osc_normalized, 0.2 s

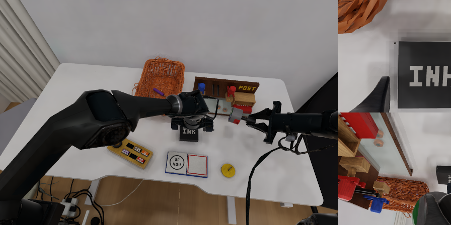R 360 -294 130, 40 63 -67, -92 28 -28, 26. L 356 -81 57, 26 1 -97, 2 -100 0, 99. Camera -1 -35 681, 55 6 -83, 10 -99 0

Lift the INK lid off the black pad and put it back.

[0.001, 0.003, 0.008, 0.002, -0.009, -0.001, 0.73, -0.002, 0.000, 0.002, 0.000, 0.000, 0.000, -0.99]
